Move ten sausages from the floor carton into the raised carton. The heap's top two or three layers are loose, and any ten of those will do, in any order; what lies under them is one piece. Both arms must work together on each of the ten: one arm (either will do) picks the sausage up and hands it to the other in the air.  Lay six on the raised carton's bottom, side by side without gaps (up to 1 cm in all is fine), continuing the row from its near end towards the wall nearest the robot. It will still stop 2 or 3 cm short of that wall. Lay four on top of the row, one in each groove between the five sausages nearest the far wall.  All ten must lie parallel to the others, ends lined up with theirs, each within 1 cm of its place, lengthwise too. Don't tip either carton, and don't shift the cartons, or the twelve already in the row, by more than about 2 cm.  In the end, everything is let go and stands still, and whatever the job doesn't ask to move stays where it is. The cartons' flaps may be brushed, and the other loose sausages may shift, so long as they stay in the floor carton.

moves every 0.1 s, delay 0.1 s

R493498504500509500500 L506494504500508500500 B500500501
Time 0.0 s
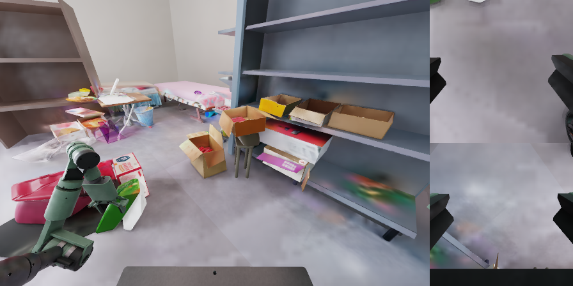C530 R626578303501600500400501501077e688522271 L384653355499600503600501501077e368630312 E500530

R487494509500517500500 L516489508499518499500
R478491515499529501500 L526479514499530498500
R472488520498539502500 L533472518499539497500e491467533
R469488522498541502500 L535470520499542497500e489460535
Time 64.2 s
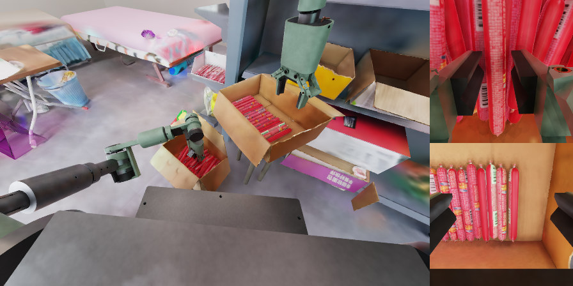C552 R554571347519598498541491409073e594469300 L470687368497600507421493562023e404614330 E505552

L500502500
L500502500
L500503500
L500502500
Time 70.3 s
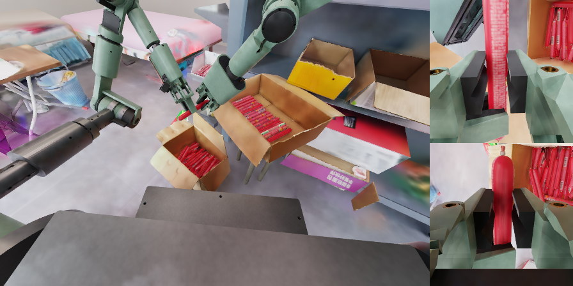C552 R484585362455579541557561446014e579472301 L476585353545579458442561554015e404577354 E505552

hold
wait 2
L499499501500500500540
L498498502500500500540
L492494508500501500540
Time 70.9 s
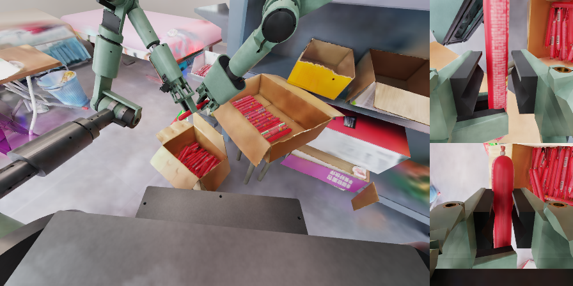C552 R484585362455579541557561446013e579472301 L476585353545579458442561553034e404577354 E505552

L486491513500501500532
R507491497 L481497515502500502519
R515483494500500499490 L480506515504500504510
R534478496494505492490 L484526508508500508500
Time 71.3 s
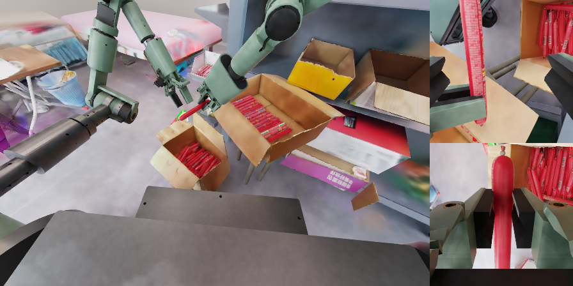C552 R486583361455579541558561445013e581471300 L470584358543580459441560555074e401574355 E505552

R549478497489509486490 L489543500511500512500
R558486499486513481490 L491555496512500514500
R562495500484515478490 L492558496513501514500
R562496495485512480490 L492560495513501514500
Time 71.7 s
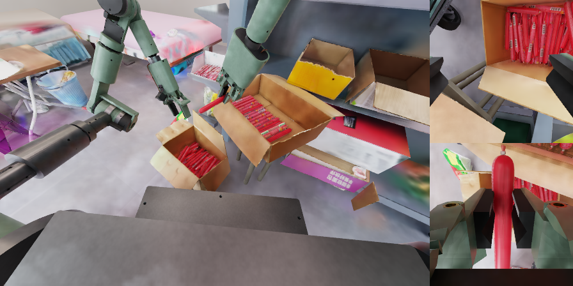C552 R507576360481593532560537429013e588469299 L465602359528592474432538562075e400581352 E505552

R562495491488510483490 L492559495513500514500
R562494489491509486490 L492557495512500514500
R562493488492508487490 L492554495512501513500
R560499481492508487490 L494540496509501510500
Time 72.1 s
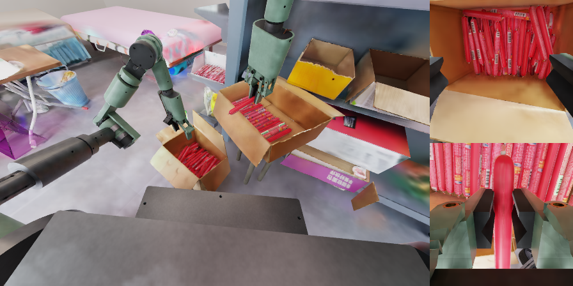C552 R534574356508598516554509416013e587470300 L461626358508599492427511567075e400592347 E505552

R556505475491508487490 L496527497505500507500e505515490
R543518468491508488490 L499513499503500503500
R531529463493508490490 L500504499
R518526469495504493490e501506508
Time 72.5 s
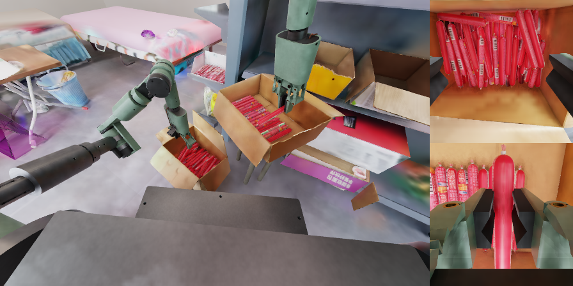C552 R555578344526596502543490410013e589469300 L460636357499600500426500567075e402598343 E505552

R508519479497502496490e503507509
R503510491
R501503497
hold
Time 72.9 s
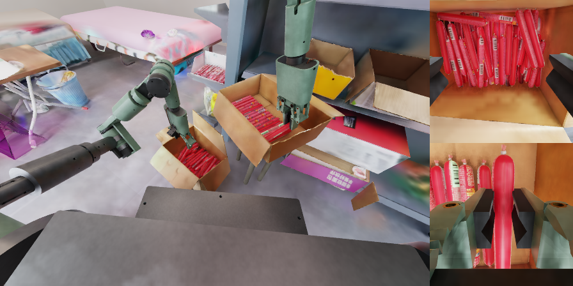C552 R558585336532595497539484410013e589471302 L460636357499600500426500567075e402598343 E505552

hold
R502507500 L500509505504495504495
R504515500 L500518510508490509495
R505517500499500501490 L500534518513485515486
R505517500 L498549525517480519490
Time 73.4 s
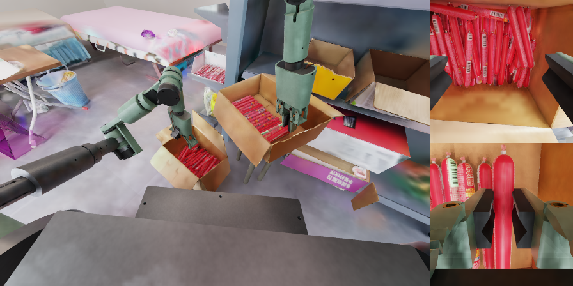C552 R559589337531595497540484410013e589472303 L460641360490599508420487558068e405598342 E505552

R504513500 L496555525515484515492
R503509500 L494556524511489511500
R502505500 L494543519506493507500
L497530512503496504500
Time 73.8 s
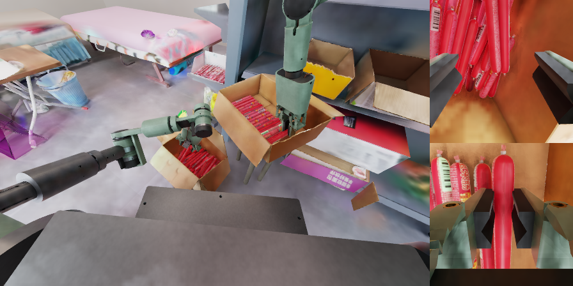C552 R560594337530595496540484410013e590473305 L458663371467592522415461535058e413603338 E505552

R500500500500500500514 L498514506502498502500
R500500500500500500511 L499504501
R500500500500500500509
hold
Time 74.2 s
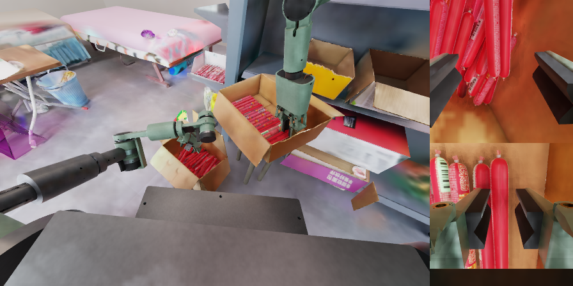C552 R560594337530595496540484410021e590473305 L457668373464590523415458532058e414604336 E505552

hold
hold
hold
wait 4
R496489505499501500500 L497511498506501505467
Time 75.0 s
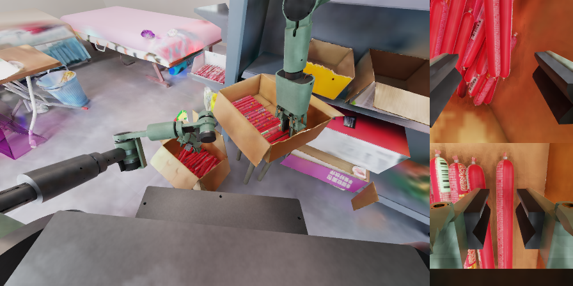C552 R560594337530595496540484410022e590473305 L457668373464590523415458532058e414604336 E505552

R491479510499502499500 L494523497511503509467
R486463517500502502522 L490531497511504509477
R483450521500500505522 L486533502510503509500
R489456518502499508540 L489525504505502505506
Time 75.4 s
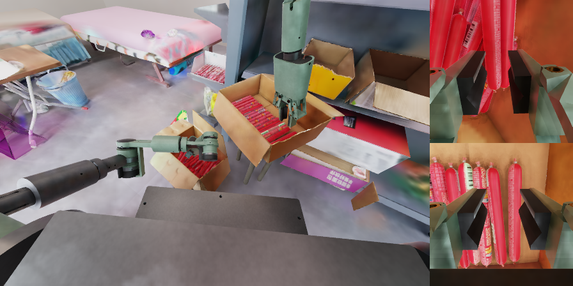C552 R556582342529596495539483409034e589473305 L454678373455581537422444528020e416609332 E505552

R495468510503498509534 L493515504
R499483505502499505525 L498507502
R500495501501500502510e511502503 L501503501
Re508504505 L503502499499500496500e494496506
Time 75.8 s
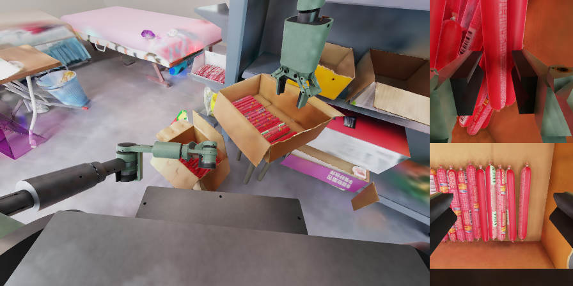C552 R554571346520598498541490409073e595470302 L452683374453579539423442527024e415611330 E505552

L504502499497500493500e485496508
L502502500495501488500
L503503500494501484500
L501508501493501483500
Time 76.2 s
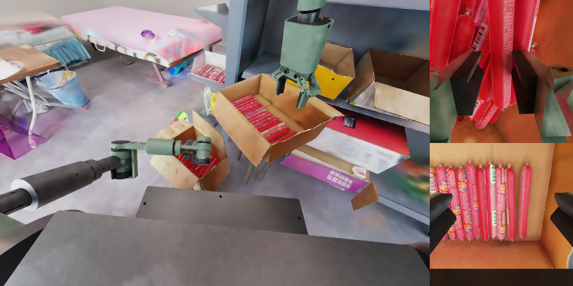C552 R554571346519598499542490410074e597471303 L454684374463585537418451530024e409610332 E505552

L501512501492501483500
L500509501495500490475
L499505500499500497474
L500500500500500500500
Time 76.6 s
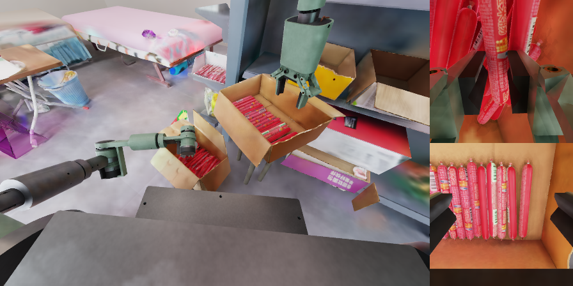C552 R554571346519598499542490410074e597471303 L454684375482593531411471534015e395611333 E505552

L500500500500500500504 B500500500
L499498501
hold
hold
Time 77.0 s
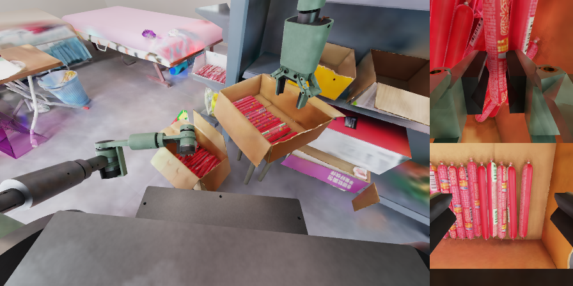C552 R554571346519598499542490410074e597471303 L454683376482593531411471534015e395611333 E505552

hold
hold
hold
hold
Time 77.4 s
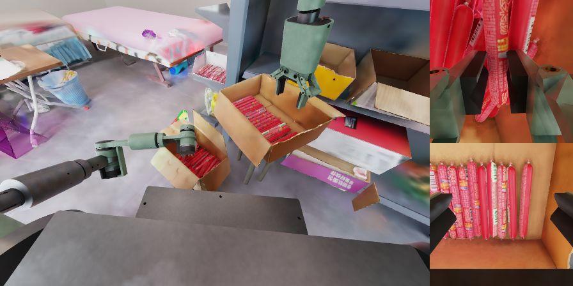C552 R554571346519598499542490410074e597471303 L454683376482593531411471534016e395611333 E505552

hold
hold
R499508493495501499483 L500500500500500500485
R498515486491502498483 L500500500500500500485
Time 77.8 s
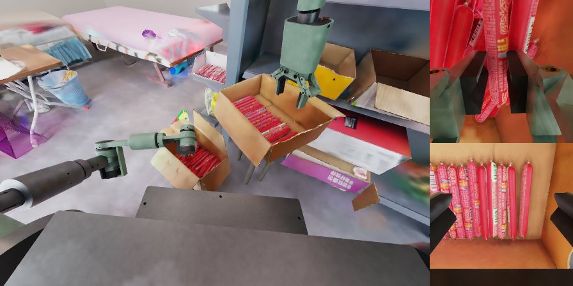C552 R554571346520598497541489410072e596472304 L454683376481593531411471534015e395611333 E505552

R496529474484503496460 L500500500500500500487
R495538466478503494464 L500500500500500500488
R499542468481502495462 L500500500500500500488
R502542473487502497481e499534529
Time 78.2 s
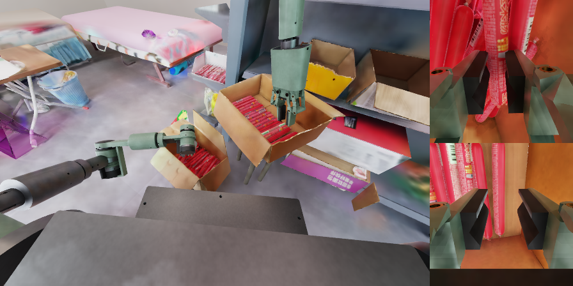C552 R553584335525593473536465414017e591481313 L454682376481593531411471534013e395611333 E505552

R504532483494501498491e508524520
R506524490
R504515495
R503510497
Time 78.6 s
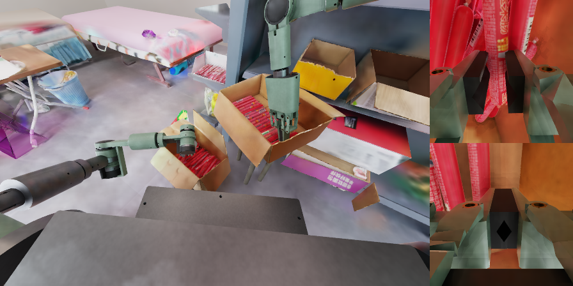C552 R554595328527590465534457416000e591490321 L454682376481593531411471534013e395611333 E505552

R500505502
R498502505e501509506
R497501506e501510507
R497501506
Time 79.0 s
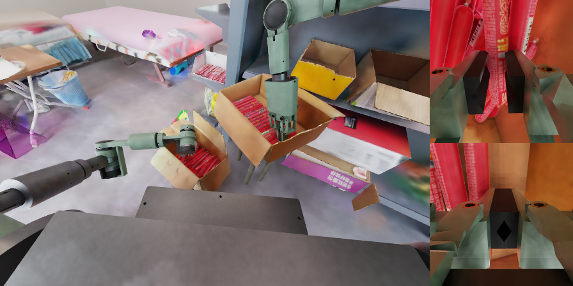C552 R554598329527590466534458416000e592492322 L454682376481593531411471534013e395611333 E505552

R497490505500500500514
R497480502500500500506
R497466510505499502522
R498455519511498503517
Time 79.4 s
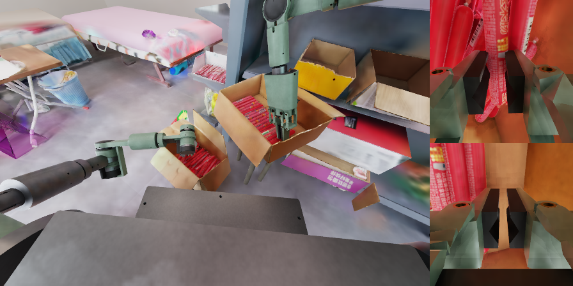C552 R553592331527590466534458416007e592490321 L454682376481593531411471534013e395611333 E505552

R502455529518498504540
R505459534522497506540
R505470528517497505540
R504479519512498503528
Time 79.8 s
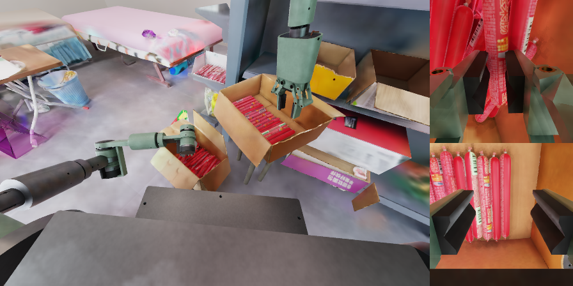C552 R554575342521597490540483410053e598478310 L454682376481593531411471534013e395611333 E505552

R502491509506499501516
R500497503502500501507
hold
hold
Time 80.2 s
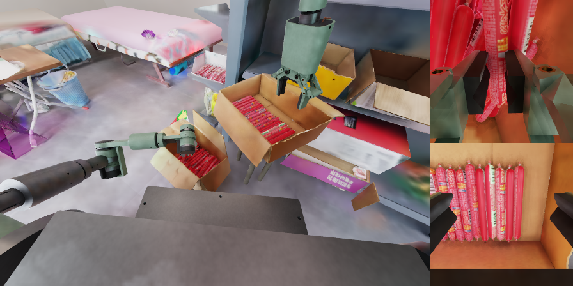C552 R555571346519598499541491409073e601474306 L454682376481593531411471534013e395611333 E505552

hold
hold
R493499501501498502500 L501491499
R485498502503497504500 L502481497
R474497504506495507495 L507465494499501497490
